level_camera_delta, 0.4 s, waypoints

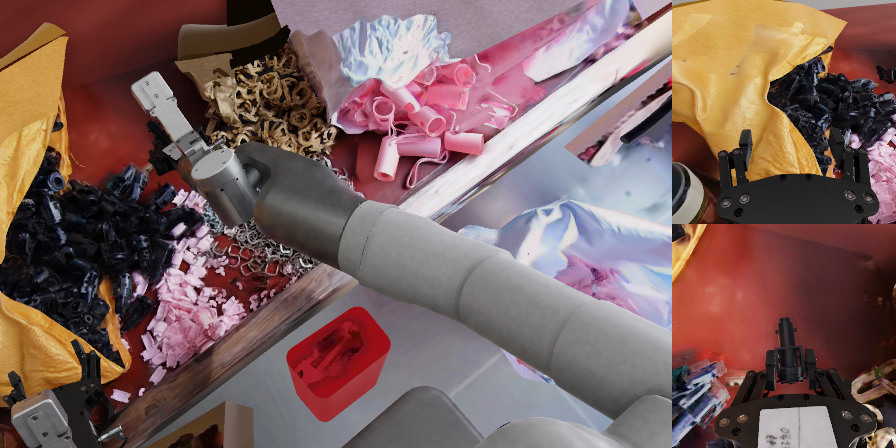R -247 1085 518, -47 67 58, 78 0 63, 26. L -334 943 159, -48 27 83, 87 2 50, 70. Camera 1104, 0 94 34, 100 0 0

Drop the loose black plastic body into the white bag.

R501491496500500500474
